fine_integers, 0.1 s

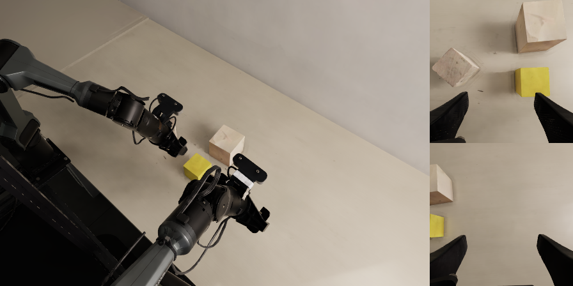R 244 -288 180, 52 -5 -85, -6 -100 3, 96. L 266 -12 135, 40 -4 -92, 0 -100 4, 88. Camera -21 -427 837, 43 38 -82, 67 -75 0
24419,-28834,17984,29824,-731,8476,9648,26624,-1188,13500,30375,90,6359,8849

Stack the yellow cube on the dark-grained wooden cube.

23153,-35720,18633,29089,-2993,9101,9968,26182,-7260,11309,30775,563,5509,8576
